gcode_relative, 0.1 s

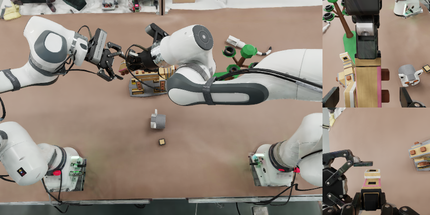R 326 132 377, 24 65 -72, -8 -73 -68, 30. L 343 174 326, -8 -73 -68, -97 21 -12, 86. Camera -94 18 1032, 35 1 -94, -1 -100 -1

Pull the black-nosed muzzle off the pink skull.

T1 G91 G1 X0.2 Y-0.5 Z-0.2 A0.1 B0.1 C-0.1 S0.3
